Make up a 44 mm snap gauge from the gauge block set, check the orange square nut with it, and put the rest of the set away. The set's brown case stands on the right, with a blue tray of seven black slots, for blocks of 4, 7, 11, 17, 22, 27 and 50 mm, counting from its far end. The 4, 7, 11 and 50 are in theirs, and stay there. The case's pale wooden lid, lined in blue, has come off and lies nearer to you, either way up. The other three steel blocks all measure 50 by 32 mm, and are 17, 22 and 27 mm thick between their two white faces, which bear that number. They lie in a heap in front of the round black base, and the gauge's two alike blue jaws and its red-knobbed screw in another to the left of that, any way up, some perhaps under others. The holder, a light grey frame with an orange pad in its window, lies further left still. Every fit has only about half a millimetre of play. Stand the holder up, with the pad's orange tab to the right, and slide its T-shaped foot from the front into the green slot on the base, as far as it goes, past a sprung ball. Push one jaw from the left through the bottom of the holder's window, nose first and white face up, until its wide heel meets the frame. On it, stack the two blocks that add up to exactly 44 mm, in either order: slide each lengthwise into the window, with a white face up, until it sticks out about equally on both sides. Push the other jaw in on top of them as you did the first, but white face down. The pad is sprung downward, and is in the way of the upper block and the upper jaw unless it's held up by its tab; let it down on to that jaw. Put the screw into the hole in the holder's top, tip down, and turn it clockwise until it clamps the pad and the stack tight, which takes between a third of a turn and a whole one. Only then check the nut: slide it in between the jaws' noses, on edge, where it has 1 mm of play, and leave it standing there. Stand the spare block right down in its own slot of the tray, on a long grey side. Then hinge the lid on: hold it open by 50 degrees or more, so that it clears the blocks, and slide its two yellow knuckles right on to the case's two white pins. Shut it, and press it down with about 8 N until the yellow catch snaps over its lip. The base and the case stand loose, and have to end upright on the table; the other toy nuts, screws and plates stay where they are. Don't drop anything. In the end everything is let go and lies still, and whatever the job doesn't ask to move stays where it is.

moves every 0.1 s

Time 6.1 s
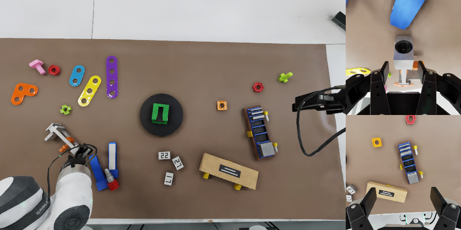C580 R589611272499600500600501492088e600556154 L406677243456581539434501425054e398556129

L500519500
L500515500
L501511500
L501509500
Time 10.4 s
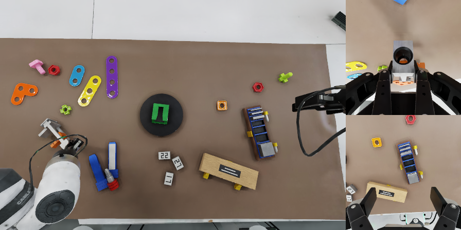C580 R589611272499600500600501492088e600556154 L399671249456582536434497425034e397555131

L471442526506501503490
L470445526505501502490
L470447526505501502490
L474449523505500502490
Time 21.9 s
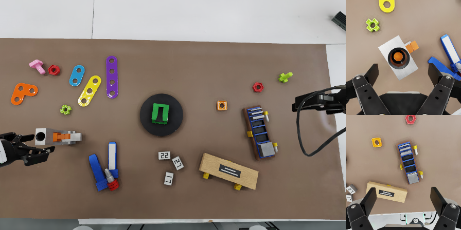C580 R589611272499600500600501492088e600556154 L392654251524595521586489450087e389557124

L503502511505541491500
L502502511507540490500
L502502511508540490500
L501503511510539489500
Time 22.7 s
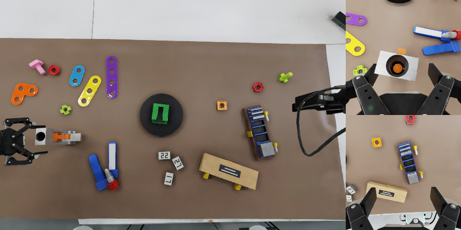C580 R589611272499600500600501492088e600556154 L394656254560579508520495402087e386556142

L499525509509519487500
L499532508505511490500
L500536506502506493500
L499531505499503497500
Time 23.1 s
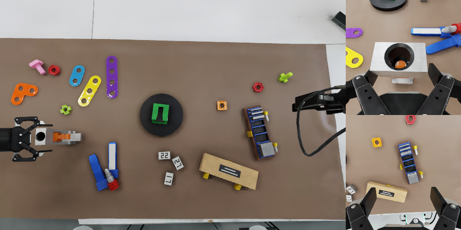C580 R589611272499600500600501492088e600556154 L394664255570571506507501400087e391558155

L499523503
L498513503
L497505502
L498501501
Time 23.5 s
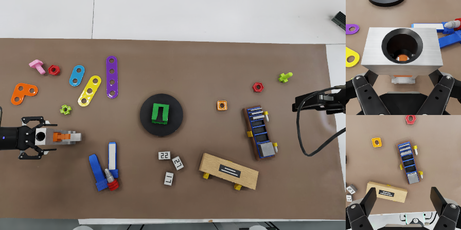C580 R589611272499600500600501492088e600556154 L394668256570571504506500400087e393559160

L498500501
L498500500
L498501500
L498501500
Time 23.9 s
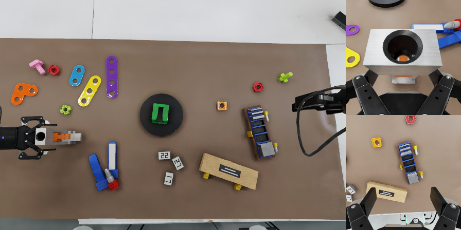C580 R589611272499600500600501492088e600556154 L394668256570571504506500400087e393559160

L498502500
L499502501
hold
hold
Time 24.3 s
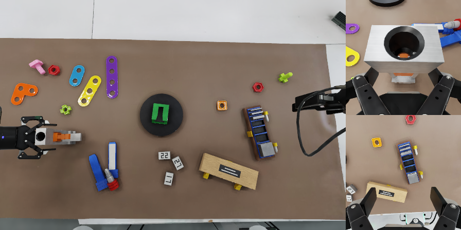C580 R589611272499600500600501492088e600556154 L394668256570571504506499400087e393559161

hold
hold
hold
hold
L500499499500500500460
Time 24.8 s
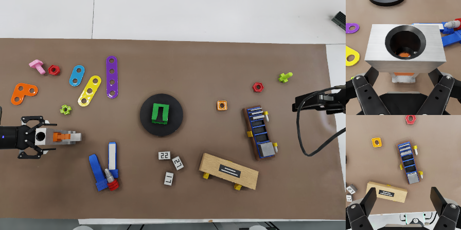C580 R589611272499600500600501492088e600556154 L394668256570571504506499400086e393559161

L500499499500500500460
L500499499500500500460
L500499499500500500460
L500499499501500500460
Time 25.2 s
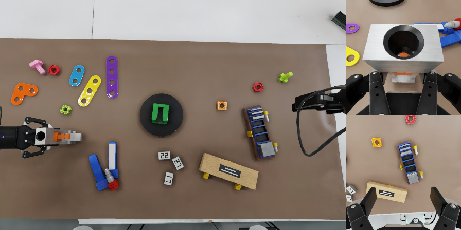C580 R589611272499600500600501492088e600556154 L394668256570571504506499400057e393559161

L500499499501500500460
L500499499501500500460
hold
hold
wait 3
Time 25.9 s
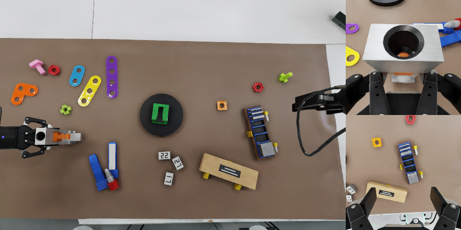C580 R589611272499600500600501492088e600556154 L394668256570571504506500400057e393559161

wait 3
L501497500
L501495499
L502488500
L504482500
L514476499
L525471499499501500490
L543470498498502500490
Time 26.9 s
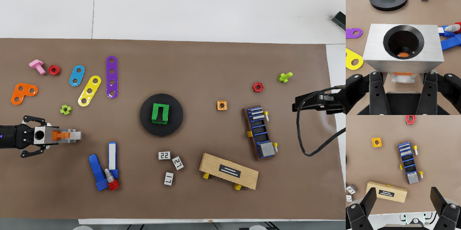C580 R589611272499600500600501492088e600556154 L397664257571571505506501400057e392558158

L557472497498503501490
L574478496498504501490
L584484495498504501490
L592488494498505501490
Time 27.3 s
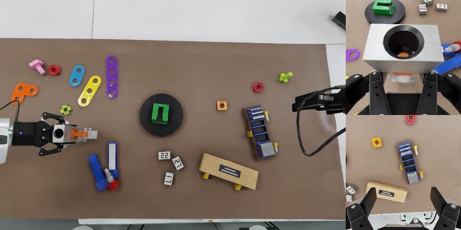C580 R589611272499600500600501492088e600556154 L417660258570571501500501400057e393557153

L595490495498504501490
L597490498499503500490
L598490500499502499490
L598490501499502498490
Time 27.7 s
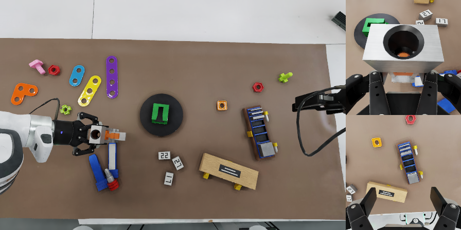C580 R589611272499600500600501492088e600556154 L446659257569572497494501400057e397557152

L597491502498502498490
L591495507498502499490
L586499513498502500490
L574505520498502501490
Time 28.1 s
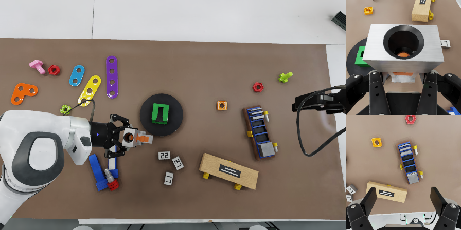C580 R589611272499600500600501492088e600556154 L472657255570571494490502401057e403557154

L564509525
L548511527
L536512527498500500490
L525509524
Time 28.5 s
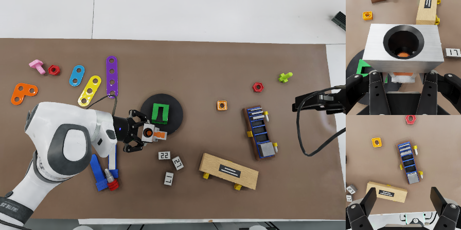C580 R589611272499600500600501492088e600556154 L484660259569572493488502401057e410560161

L518506520
L514502515
L513499511
L512497508
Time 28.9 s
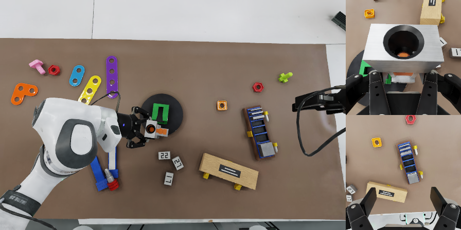C580 R589611272499600500600501492088e600556154 L486662262569572493489501401057e413561163

L511497507
L510498506
L507500504
L503501503
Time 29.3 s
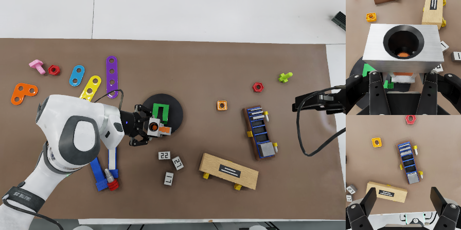C580 R589611272499600500600501492088e600556154 L488661264570571492488501401057e414562165

hold
hold
L499498498
L499498498
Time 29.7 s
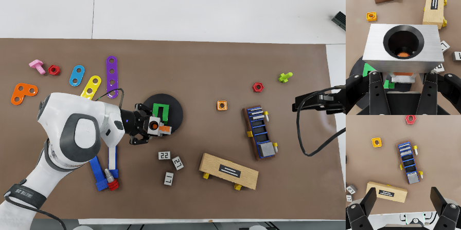C580 R589611272499600500600501492088e600556154 L488662264570571492488500401057e415562166

L500498497
L500498497
L500498498
L499498498
L499498498
L499498498
L499498498
L499498498
L499498498
L499498498
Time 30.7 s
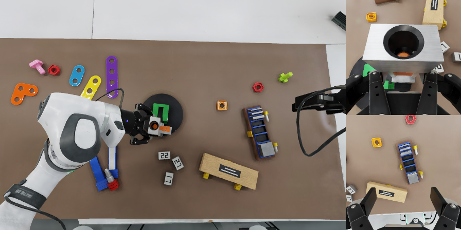C580 R589611272499600500600501492088e600556154 L489661264570571492488500401057e415562166

L499499498
L499501498
L498502498
L498502498
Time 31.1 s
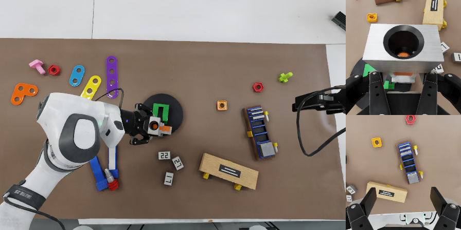C580 R589611272499600500600501492088e600556154 L489661264570571492489500401057e415562165

L499502498
L499501498
hold
hold
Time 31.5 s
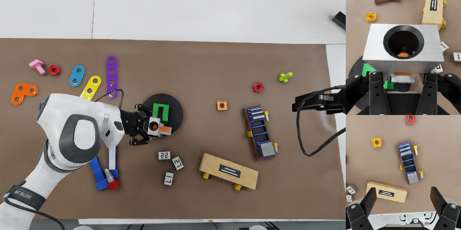C580 R589611272499600500600501492088e600556154 L488661264570571492489500401057e415562165

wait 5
L500501504
L501502507500499501490
L501502510
L501502513
L502502515500498501490
L503502518
L503503517
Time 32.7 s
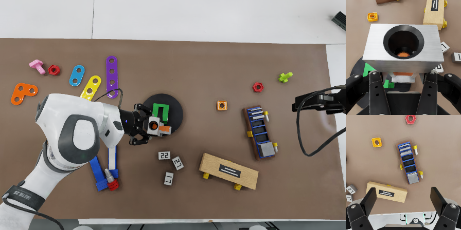C580 R589611272499600500600501492088e600556154 L488661265570571493490500401057e414562165

L503503516
L503504515
L503505514
L503505514
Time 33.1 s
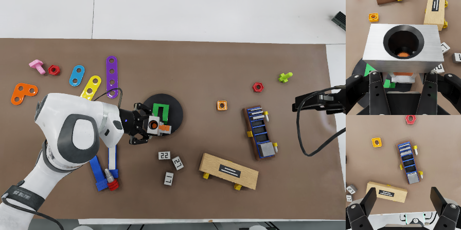C580 R589611272499600500600501492088e600556154 L488660265570571493490500401057e415562165

L503505514
L503505512
L503505509
L502504505
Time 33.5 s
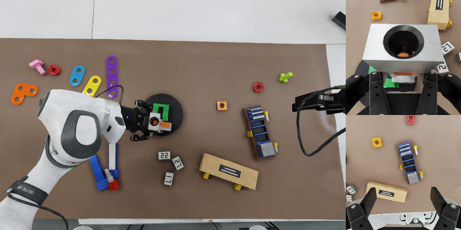C580 R589611272499600500600501492088e600556154 L488662268569572494491500400057e416563167

L502501502
L501499499
L500498497
L500498496
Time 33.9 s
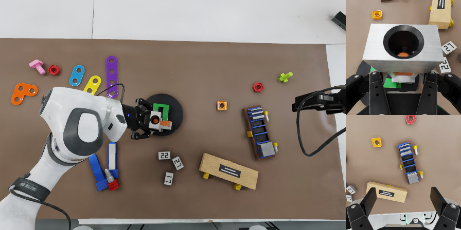C580 R589611272499600500600501492088e600556154 L489662269569572494491500400057e417564168

L500498496
L500498498
L500498500
L500499503
L501499506
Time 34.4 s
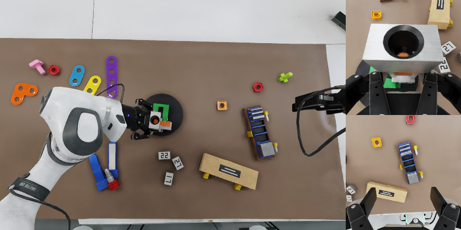C580 R589611272499600500600501492088e600556154 L489662269569572493490500400057e417564169

L502499511
L503500514
L503501518
L504502520
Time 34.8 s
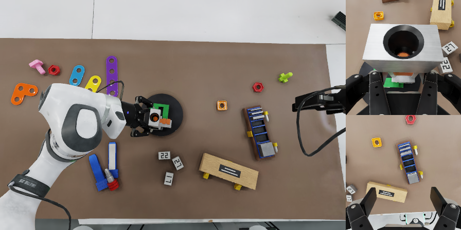C580 R589611272499600500600501492088e600556154 L489661272570571493490500400057e418565170

L504503522500499500490
L504503524
L503502526502498500490
L503502526503498500490
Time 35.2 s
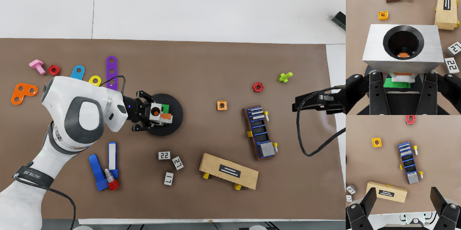C580 R589611272499600500600501492088e600556154 L489662276570572494491500400057e419567173

L503501525503498500490
L502499525503498500490
L501499522503498500490
L501499521504498500490
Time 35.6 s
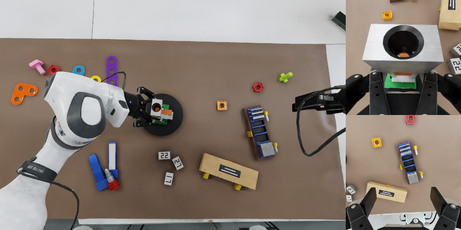C580 R589611272499600500600501492088e600556154 L490662280570572495492501400057e421569176

L500499518503499500490
L500499515503499500490
L500499512503499500490
L500499511503499500490
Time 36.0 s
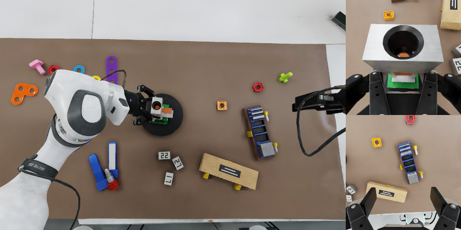C580 R589611272499600500600501492088e600556154 L490662281570572495492501400057e421569176

L500499511503499500490
L500499511503499500490
L500499511503499500490
L500499511503499500490
L500499507502499500528
L499499503501500500528
L499500502500500500528
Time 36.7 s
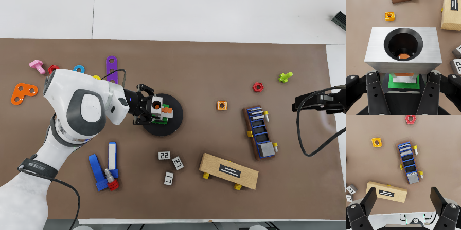C580 R589611272499600500600501492088e600556154 L490661282570571496492502400070e421569176

L498502498500500501521
L497506494498500501509
L495507491
L491502492
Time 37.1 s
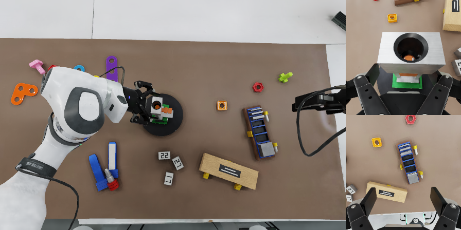C580 R589611272499600500600501492088e600556154 L490659284570571497493503400085e421569177

L487498492
L480492489498502502500
L473488485499503503500
L465489473502507506500
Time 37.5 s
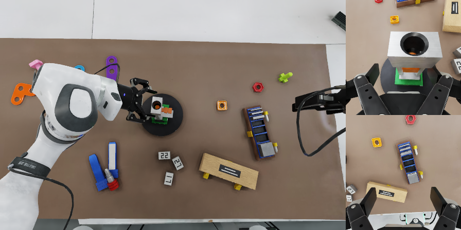C580 R589611272499600500600501492088e600556154 L487655285571570497493503400085e419568176

L457493463504511510500
L451502445507517514500
L448510430509521516500
L444519414512526519500
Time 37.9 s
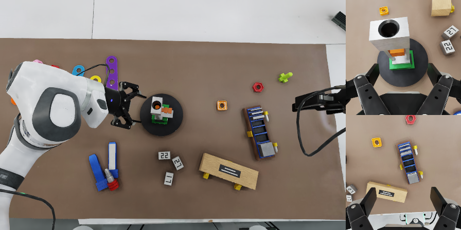C580 R589611272499600500600501492088e600556154 L475653277562579494478509403085e413563169

L443524404514530521500
L444528398514534521500
L445529395514536521500
L446530395513537520500
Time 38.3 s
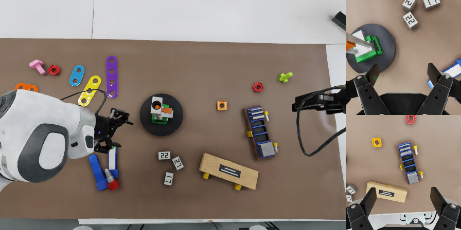C580 R589611272499600500600501492088e600556154 L459658255540591488448512416085e403557154

L446531397512538520500
L449533403510537518500
L452534411508535517500
L459536424507530514500
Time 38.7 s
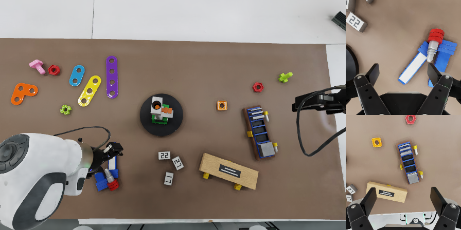C580 R589611272499600500600501492088e600556154 L447665231519597485422506438085e392555138

L464536436506526512500
L472535452504520508500
L477533463504515506500
L483528475503511504500
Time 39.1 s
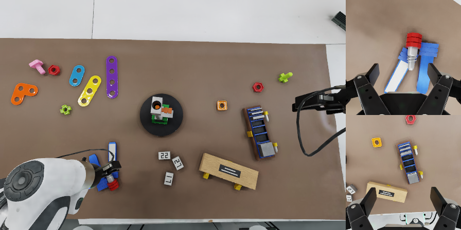C580 R589611272499600500600501492088e600556154 L441672220510598485413501451085e388556132

L486523481503508503500
L488517484502507503500
L488514486502507503500
L489512487502506503500
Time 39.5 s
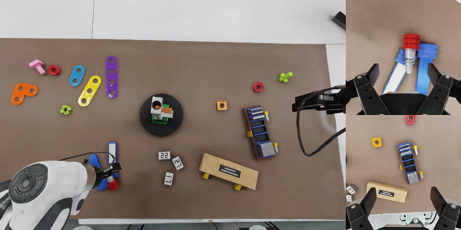C580 R589611272499600500600501492088e600556154 L441674219509598485412501452085e388556131

L489512487502506503500
L489512487502506503500
L489512487502506503500
L491510487502505502500
L494507489501503501500
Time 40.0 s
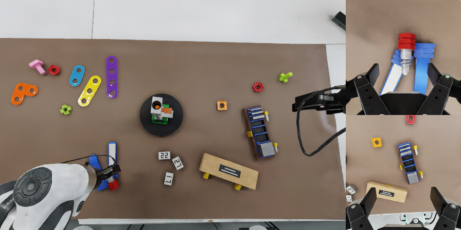C580 R589611272499600500600501492088e600556154 L439676217506599486410499455085e387556131

L497503492
L499500496
hold
hold
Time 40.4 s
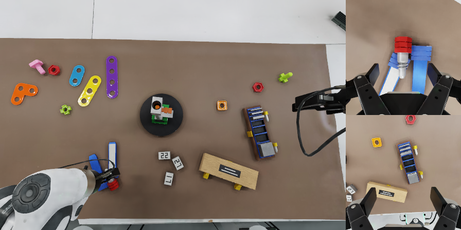C580 R589611272499600500600501492088e600556154 L438677215506599487410500456085e386557129

hold
hold
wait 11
L500502502500500500460
L500504502500500500460
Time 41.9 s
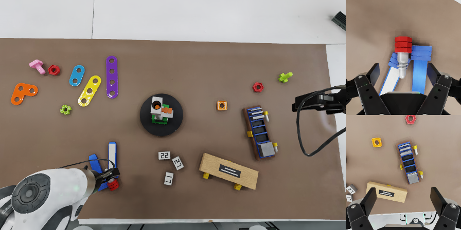C580 R589611272499600500600501492088e600556154 L438677215506599487410500456076e386557129

L500509501500500500462
L500513501500500500478
L501518500500500500493
L501520499
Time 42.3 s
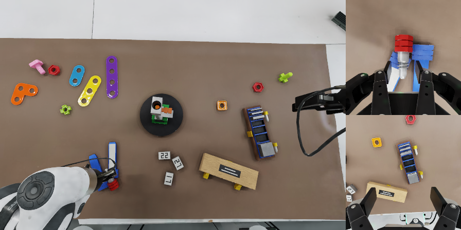C580 R589611272499600500600501492088e600556154 L438679216505599487410499456046e388556131

L501520497
L501518496
L502514495
L502510494
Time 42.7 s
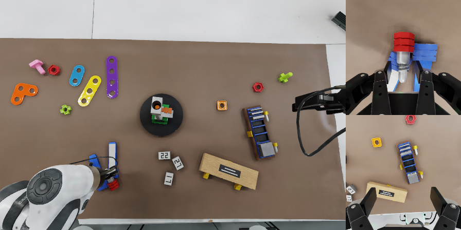C580 R589611272499600500600501492088e600556154 L437684217504599487410498456046e390556134

L503507494
L503505494500501497500
L503504494500501497500
L503503494500501497500
L503503494500501497500
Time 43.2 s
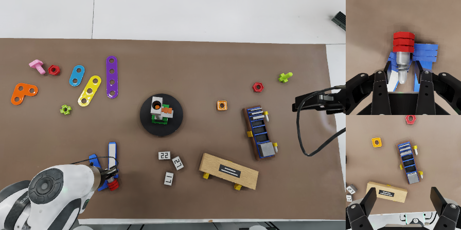C580 R589611272499600500600501492088e600556154 L437685217504599487410498456046e390556135

L503503494500501497500
L503503494
L503501495
L504499497
